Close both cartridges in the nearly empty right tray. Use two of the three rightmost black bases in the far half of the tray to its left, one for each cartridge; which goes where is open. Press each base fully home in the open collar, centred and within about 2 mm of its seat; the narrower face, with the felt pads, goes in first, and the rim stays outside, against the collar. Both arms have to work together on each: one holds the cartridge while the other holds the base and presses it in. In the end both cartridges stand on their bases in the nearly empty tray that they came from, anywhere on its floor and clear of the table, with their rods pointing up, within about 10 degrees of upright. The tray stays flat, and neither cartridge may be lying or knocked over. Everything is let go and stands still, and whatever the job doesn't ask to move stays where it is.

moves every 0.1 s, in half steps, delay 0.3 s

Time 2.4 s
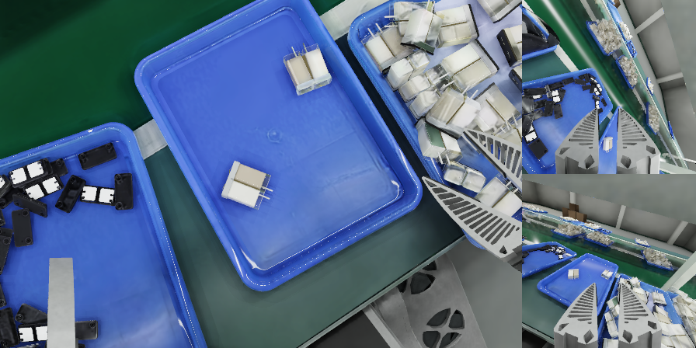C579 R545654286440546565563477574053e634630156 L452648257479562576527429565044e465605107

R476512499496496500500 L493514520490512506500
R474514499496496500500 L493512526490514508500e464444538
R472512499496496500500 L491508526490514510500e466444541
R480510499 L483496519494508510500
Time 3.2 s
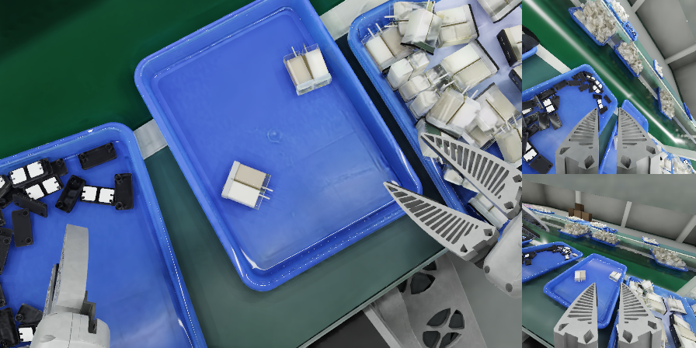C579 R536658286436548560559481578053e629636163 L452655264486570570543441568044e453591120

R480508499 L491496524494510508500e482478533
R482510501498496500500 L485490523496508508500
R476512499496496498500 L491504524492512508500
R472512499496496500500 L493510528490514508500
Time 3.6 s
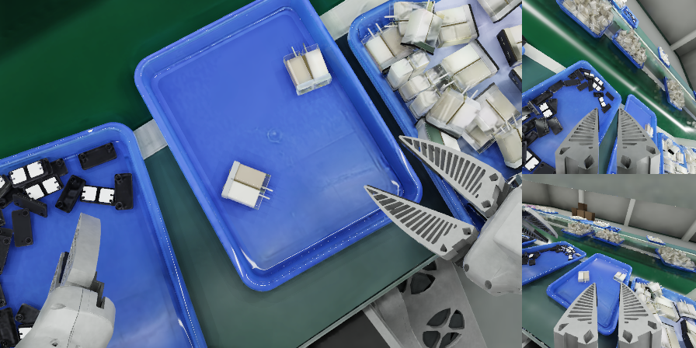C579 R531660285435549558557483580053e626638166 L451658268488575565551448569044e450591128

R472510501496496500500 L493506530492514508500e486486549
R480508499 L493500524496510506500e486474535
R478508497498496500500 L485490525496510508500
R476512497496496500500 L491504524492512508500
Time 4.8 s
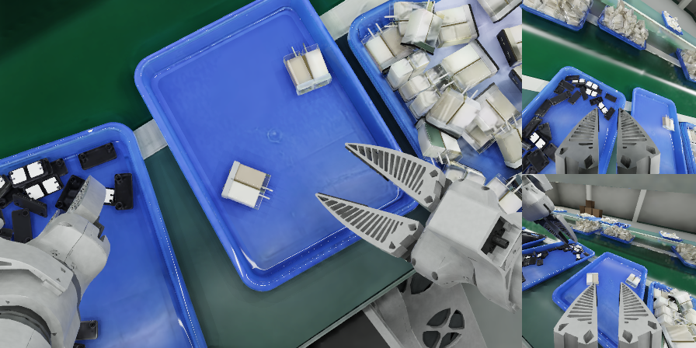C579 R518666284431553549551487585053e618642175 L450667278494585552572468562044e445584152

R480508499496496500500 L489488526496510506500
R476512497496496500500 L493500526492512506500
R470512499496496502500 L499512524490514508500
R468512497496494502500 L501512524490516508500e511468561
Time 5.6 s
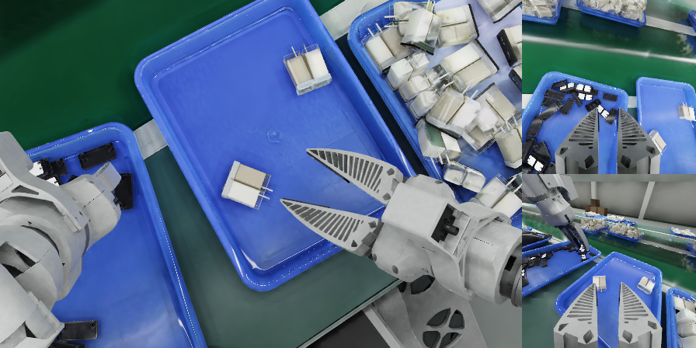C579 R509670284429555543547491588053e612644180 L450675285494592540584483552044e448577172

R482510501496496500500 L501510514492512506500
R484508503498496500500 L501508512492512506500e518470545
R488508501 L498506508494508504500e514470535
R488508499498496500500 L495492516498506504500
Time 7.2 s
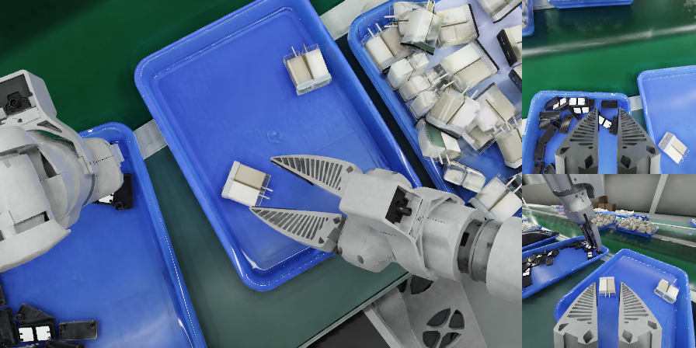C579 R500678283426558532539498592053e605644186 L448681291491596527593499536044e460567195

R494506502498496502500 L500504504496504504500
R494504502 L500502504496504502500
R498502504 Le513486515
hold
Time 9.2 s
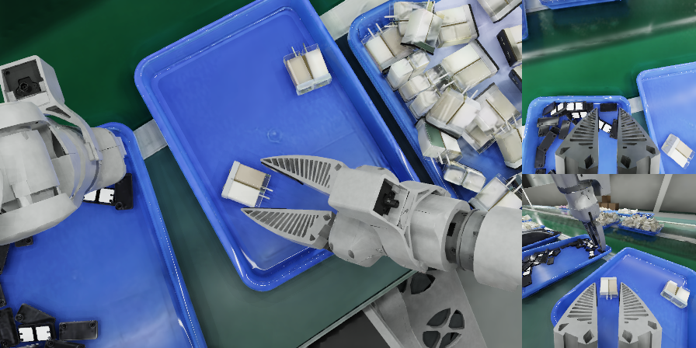C579 R498681283424559529536500593053e604645188 L449682293491596525594501533044e465565201

R496506506 L498510500500498500500
R496506504 L496510500
R496504504 L496510498e506496504
R496506504 L498508500500498500500
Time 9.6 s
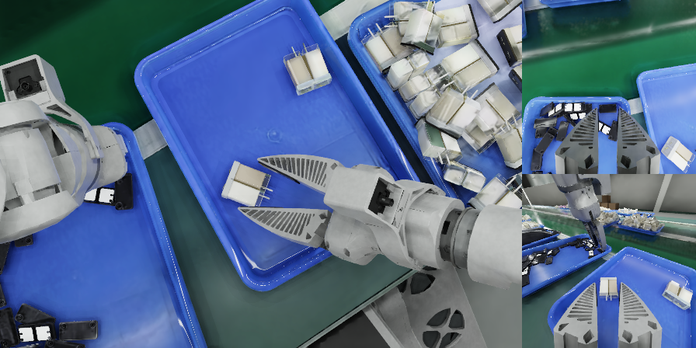C579 R497683284424559529536500593053e603645188 L448683294491596525594500534044e466565201

R496506504e506502506 L500500508
R496508504e506502508 L500502506502498500500
R498508504 L500504502
R494508500 L500506498
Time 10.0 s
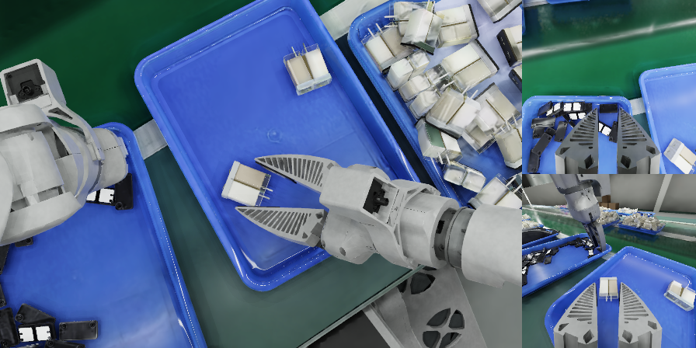C579 R496684285424558530537500593053e603645189 L448685294490596525593500536044e467565202

R492506500 L500508498
R492506500 L500508498
R492504500 L498508498
R494506500 L496508496
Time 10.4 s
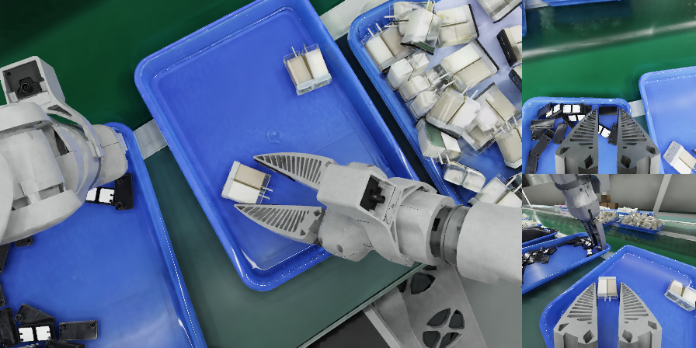C579 R496686285425559530537500593053e603645190 L448685295490596526593500536044e467565202

R492506502 L498508496
R494504502 L498508496
L498510496
L498508496
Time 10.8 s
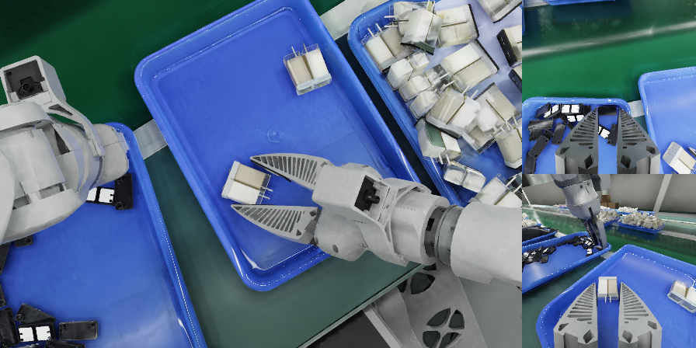C579 R495687285425559530537500593053e603645190 L448685295491596526593499536044e467566202

L500508498
L498506498
L498506498
L498506498
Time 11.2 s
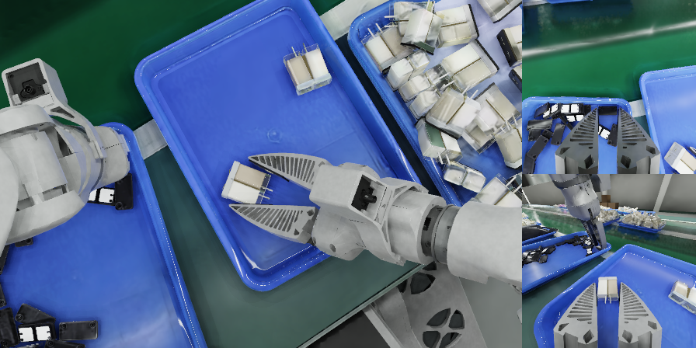C579 R494687286425558530537500593053e602645190 L448687294490596525593500536044e467566202

Re510502504 L498508498
Re510502504 L498508500
L498506500
L500506498
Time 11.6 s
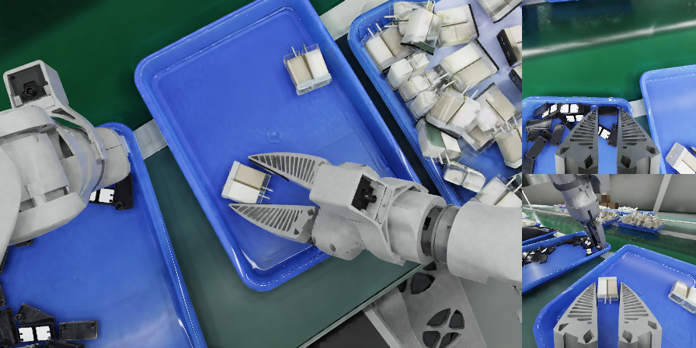C579 R494687286424558530537500593053e603645190 L448687294490596525593500536044e467567203

L500504498
Le504494504
hold
L500500500
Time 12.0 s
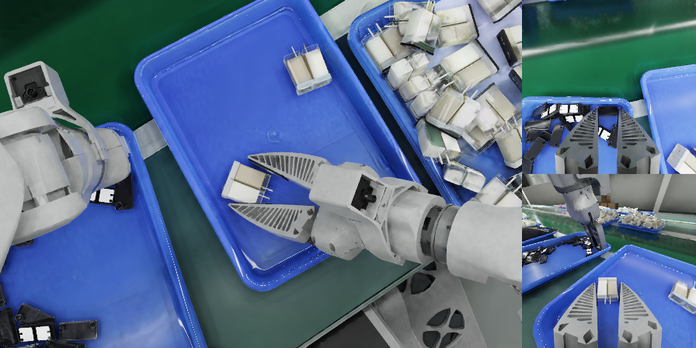C579 R494687286424558530537500593053e603645190 L448688294490596525593500536044e468567203

L500500500
hold
hold
hold
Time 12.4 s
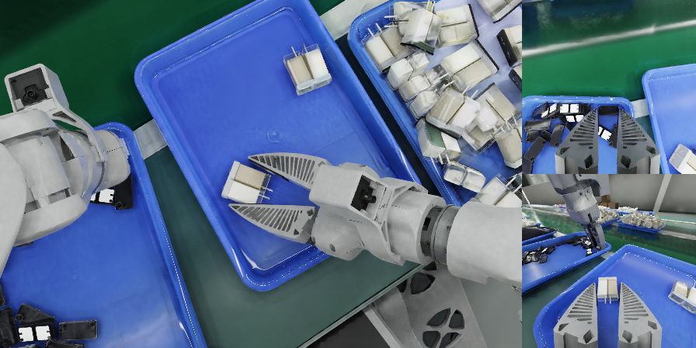C579 R494687286425558530537500593053e603645190 L448689294490596525593500536045e468566203

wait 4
R500500500500500500490
R500500500500500500490
R500500500500500500495
hold
hold
hold
R500500500500500500493 L500500500500500500490
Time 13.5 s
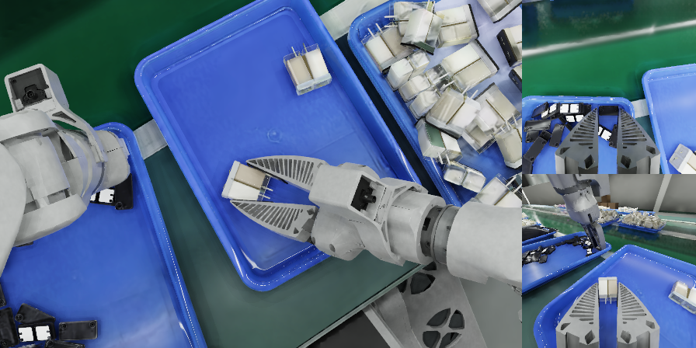C579 R494687286425558530537500593043e603645191 L448689294490596525593500536045e468566203

R500500500500500500493 L500500500500500500490
R500500500500500500494 L500500500500500500493
R500500500500500500504 L500500500500500500494
L500500500500500500494
R502496500500500500490 L500494498500500500460
R504494500 L500488498
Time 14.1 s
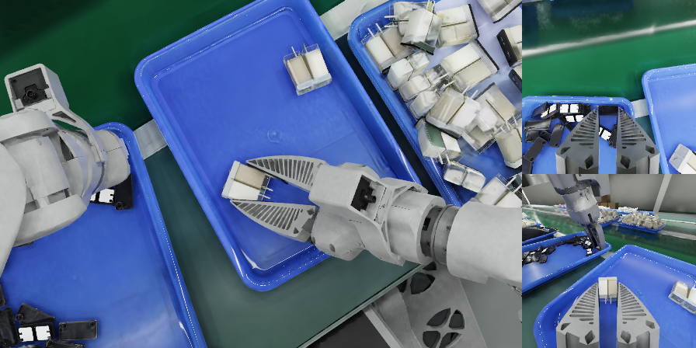C579 R494687286425558530537500593043e603645191 L448689294490596525593500536041e468566203

R506486498 L500468496
R508478494500496502490 L502452494
R510470496502488504490 L506446492506508498490
R516466499504484504490 L508448492512514499490
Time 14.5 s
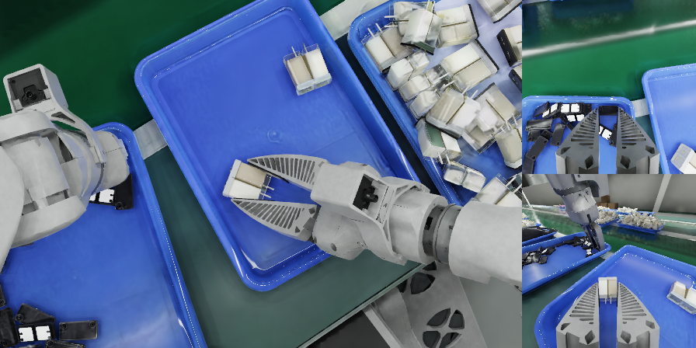C579 R495685285424558529536500593042e605645192 L448685293490596525593500536041e465564200

R518460505506482506490 L508454492522518499490
R518456503506480508490 L510462494526524497490
R518460505506478510490 L512468491528526495490
R516462505506478510490 L517472489528526495490
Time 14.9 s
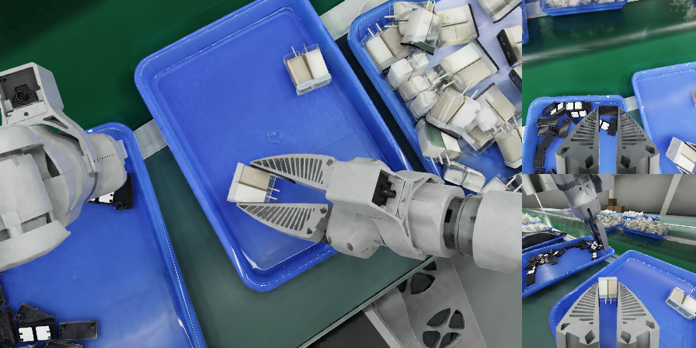C579 R497678283419554521525501597042e609646196 L451676293495593536597496525041e456561188

R514472507506478508490 L523478485528526497490
R512476509506478508490 L527480483526526497490
R510482510506482506490 L527484483522522495490
R508486508506484506490e530498543 L523488483520518497490e485520435
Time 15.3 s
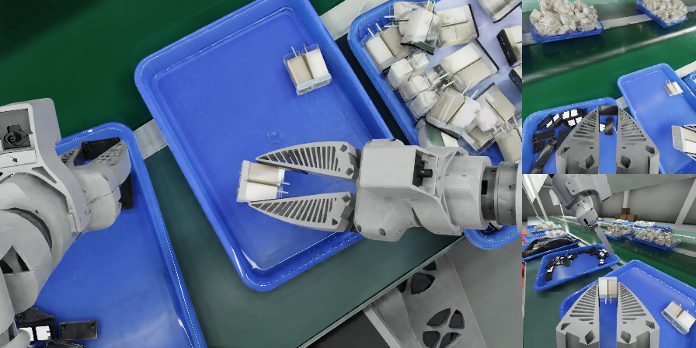C579 R499671283413549510511500599042e613647203 L455671292504585552599491506041e448562173

R508488506504486506490e534496546 L521492485518516497490e491520444
R513494515506486504490 L525496483518518497490
R511490515506486504490 L525492485518518497490
R510486510504486506490 L525492485518518497490
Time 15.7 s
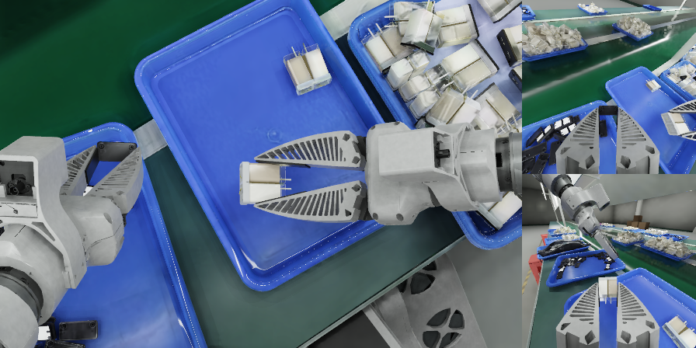C579 R499668283410544500499498600042e617647211 L460667290515576563599489490041e444564160

R508486508504486506490e528490545 L523490487518518499490
R508486510504486506490e534486550 L525492485518516499490
R512494511506486504490 L525490487518516497490
R510490506506486506490 L525492485518518497490
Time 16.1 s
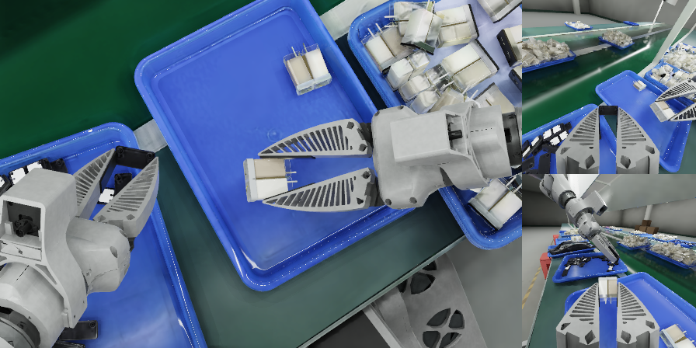C579 R500665283409539491489496599042e620646218 L465665287525567570596490475041e443567152

R506488502504484506490e518484545 L523492487518518497490
R506486506504484506490e524480551 L519494487516516497490
R509490514506486504490 L519492489518516499490
R510488510504486504490 L521492487518518499490
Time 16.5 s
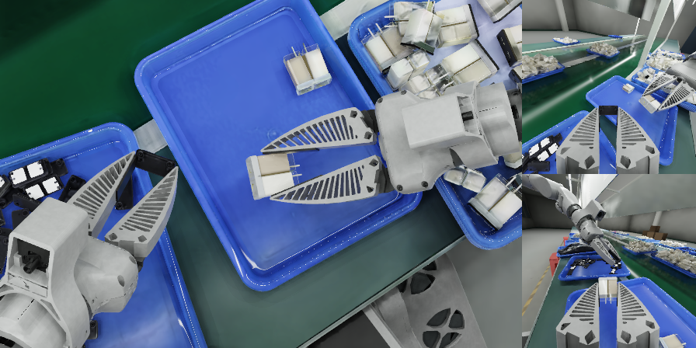C579 R502663283408536482478494597042e624643226 L471662285536557574592492461041e443570148

R506486504504486506490e510478544 L523494487518518499490
R504486504504484508490e514476547 L521492489518518499490
R511490513506486506490 L525492487518518497490
R509486512506486506490 L525494489518518497490
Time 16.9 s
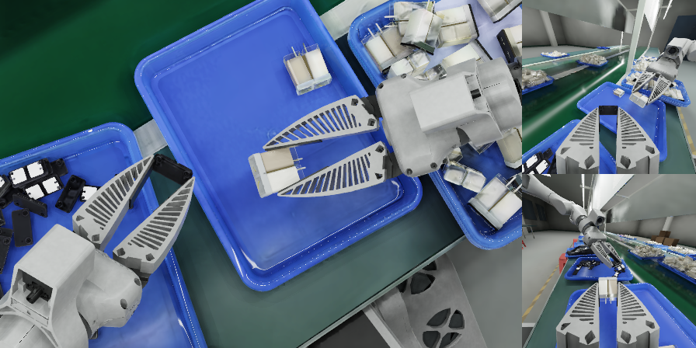C579 R503661283409532472467491594042e625639235 L477659283547545576585498448041e443574147

R506484504504486506490e496478542 L527494489518518499490
R504482504504484506490e498474544 L527492489518518499490
R509486514506486506490 L525490489518518497490
R505482512506486506490 L525492489518518497490
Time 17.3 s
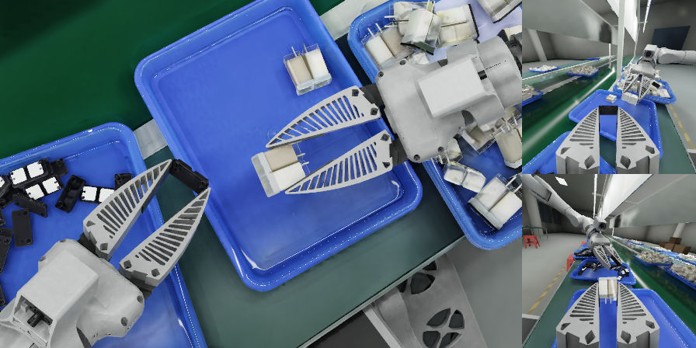C579 R504659283411529464459488591042e624636242 L481658281557536574579503438041e444578149

R502484504504488506490e486478533 L522492491516516499490
R502484504504488506490e498472538 L520492495514514499490
R507490514506492504490 L516492497512512499490
R505486514506494504490 L516492497512510497490
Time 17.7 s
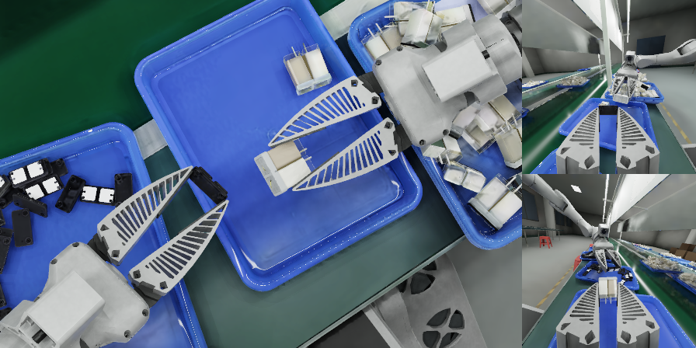C579 R505657283414526455451485586042e622632249 L486655278567526570570510429041e445584154

R504490504504492504490 L514492499512508497490
R506492506504492504490e503470532 L514494499510508498490
R505490512504494504490 L512494499508508498490
R503488516504496502490 L510492500508506498490
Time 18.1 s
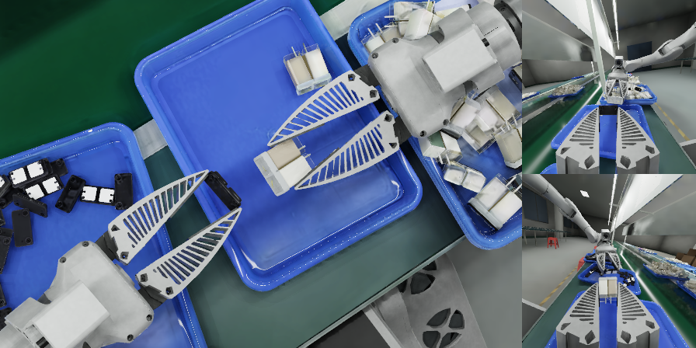C579 R505656283417524450445482582042e621627255 L490654277573519566564516425041e447588159

R504488510504496502490 L510494500506504498490
R504490508 L510494502504504498490
R502494506 L508496504504502498490
L508496506504502498490
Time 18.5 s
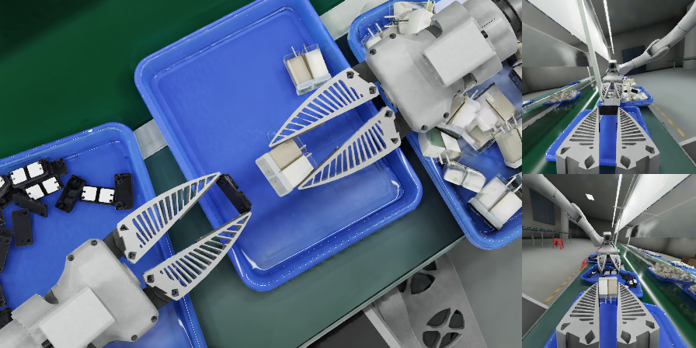C579 R506654285418524448443481580042e621623259 L492653276576516563560519423041e448591162

R502498498502498502490e505486512 L508496504
Re505482514 L508496506504502498490
R503492512 L508496506
R502498502500498500490 L508496506502502498490
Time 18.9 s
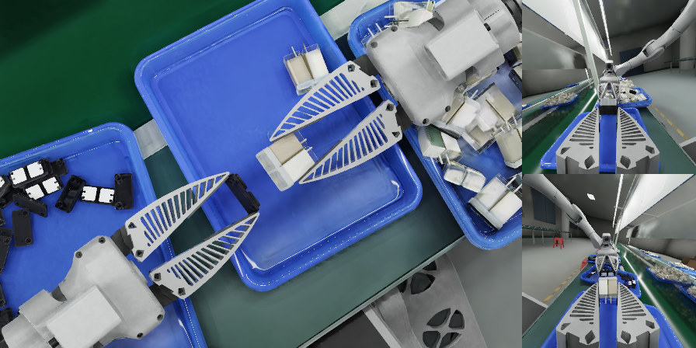C579 R506655284419523447442481579042e621622260 L494653276577515562559521422041e449593164

L506496506
L506496508
Re511482515 L506498508
Re511480515 L504498508
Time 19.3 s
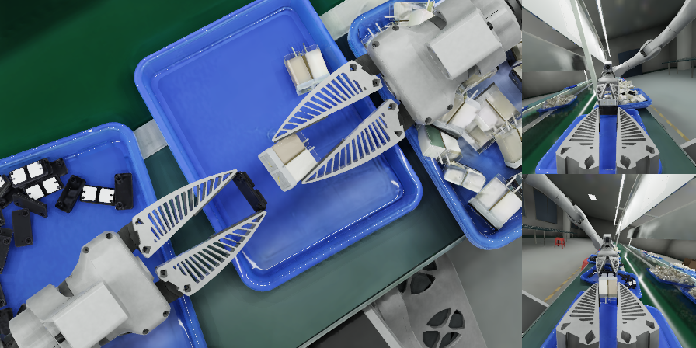C579 R506653286419524447442479579042e622620262 L496653277579514560557521421041e450594165

R499492512 L502500504
hold
R502504496
R502504498
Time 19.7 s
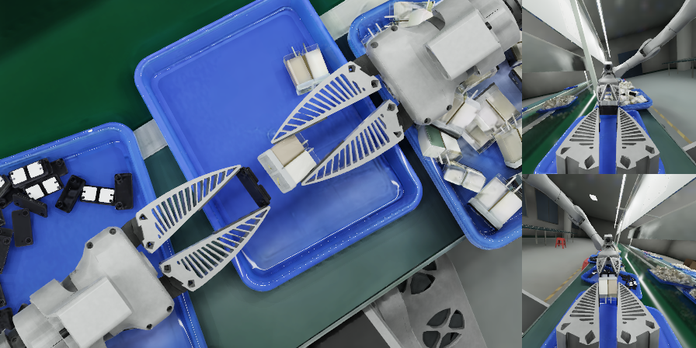C579 R506653286419524447442479579042e622618263 L497653278579513561557522421041e450594166

hold
hold
hold
hold
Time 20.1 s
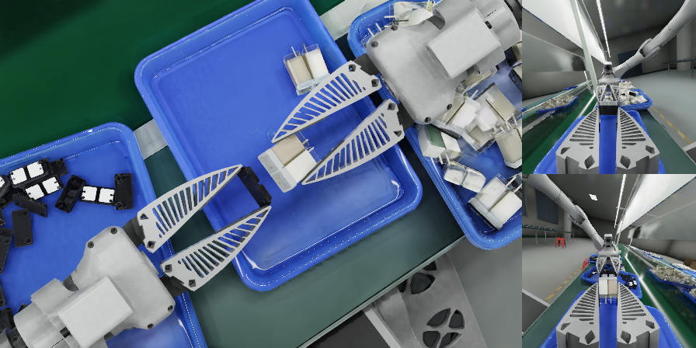C579 R506653285419524447442479579042e622618263 L497653278578513561557521421041e450594166

hold
hold
L504500502
L508498504502498502490
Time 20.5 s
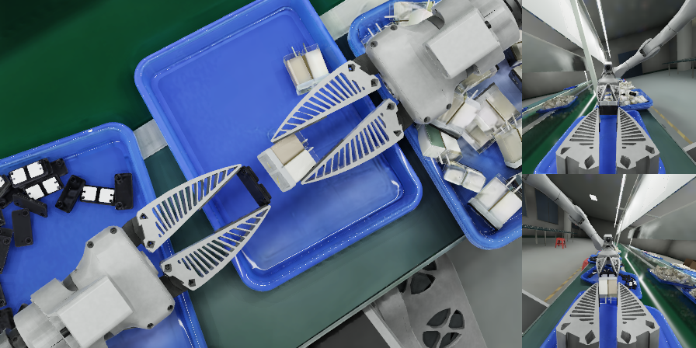C579 R506654285419524447442479579042e622618263 L496653278578513561558522421041e450594166

L510498502
L508496500
L508496502
L508496504500498502490
L506496502
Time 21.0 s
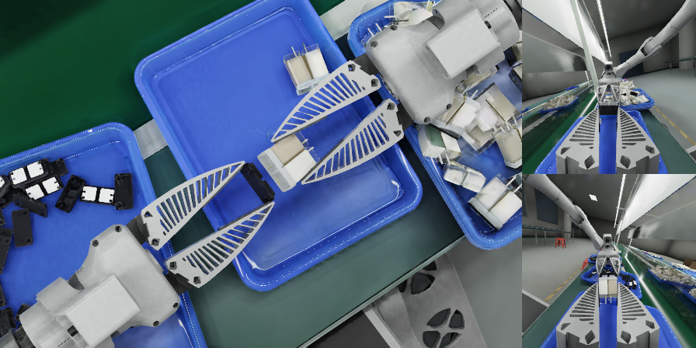C579 R506654285419524447442479579042e622618263 L498652279578513562558523422041e450593165

L506496502
L508496502
L510496502502500502490
L506496500
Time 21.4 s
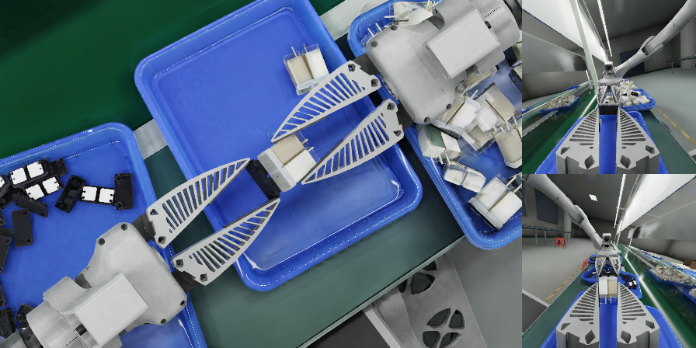C579 R506654285419524447442479579042e622618263 L499652280577514563559523423041e449593164

hold
L502498502
L506500504
L508500506
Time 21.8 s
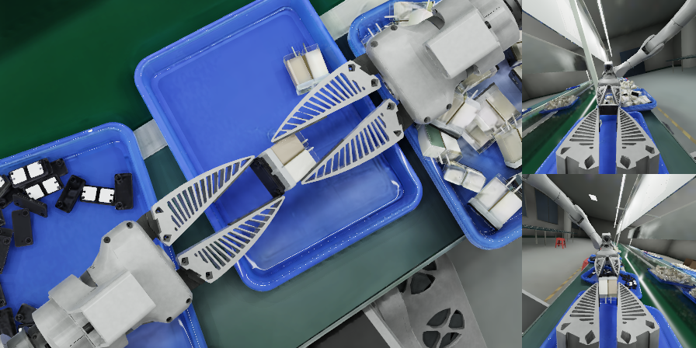C579 R506654285419524447442479579042e622618263 L500652280576514563559524423041e449593164

L506502506
L506504504
L508502506
L508502506
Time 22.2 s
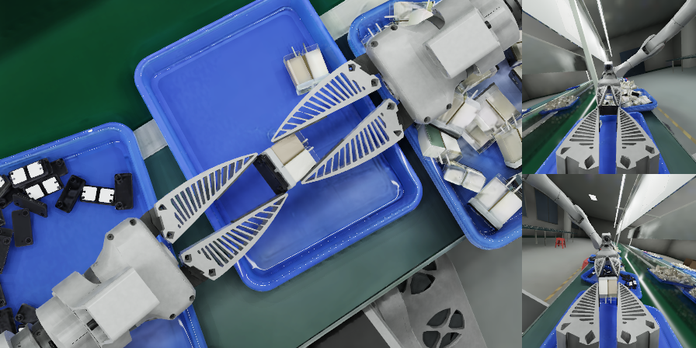C579 R506654286419524447442479579042e622618263 L501652281576514563559524423041e450593165

R498498496 L510504506
R498498496 L500500500
R498498492 L500500500
R496498492
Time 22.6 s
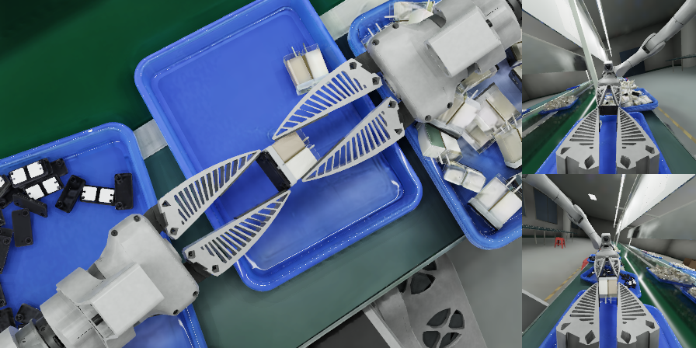C579 R507654286418524447443479579042e622618263 L502653282576514563559524423041e450593166

R496498494
R498498494
R498498494
R498498494
